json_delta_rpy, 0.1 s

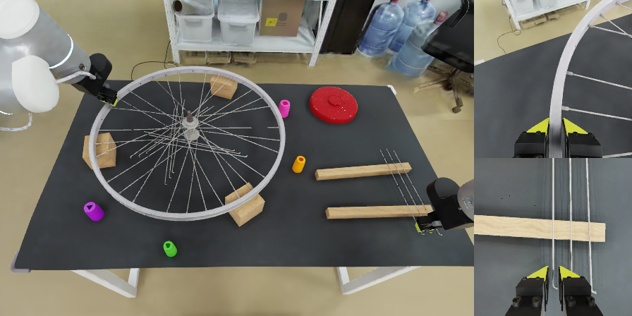R 398 -508 38, 10 1 -99, 10 -99 0, 12. L 797 388 84, 32 -13 -94, -39 -92 0, 14. Camera 150 15 722, 56 -4 -83, -1 -100 4

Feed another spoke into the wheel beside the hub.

{"right": {"position": {"x": 0.4, "y": 0.2, "z": -1.1}, "grip": 0.13}, "left": {"grip": 0.00}}
